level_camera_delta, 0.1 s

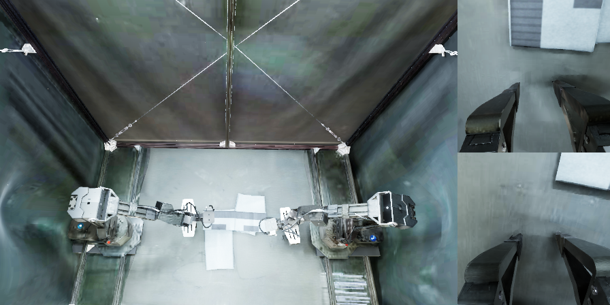R 257 1221 221, -19 97 -14, -16 11 98, 36. L -133 1225 292, 16 95 25, 6 24 -97, 37. Camera 1247, 2 89 45, 100 -2 0

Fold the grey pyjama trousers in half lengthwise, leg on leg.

R475484521495509521501 L519487504487498489501
